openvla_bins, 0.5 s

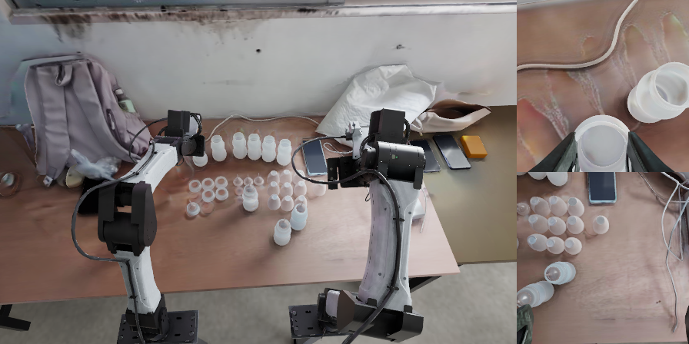R 222 6 722, 1 8 100, 100 -5 0, 98. L -211 -94 1028, 8 -13 99, 99 9 -7, 32. Camera 933, -1 -55 -83

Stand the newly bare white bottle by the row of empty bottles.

128 128 128 128 128 128 255 128 128 128 129 127 127 71
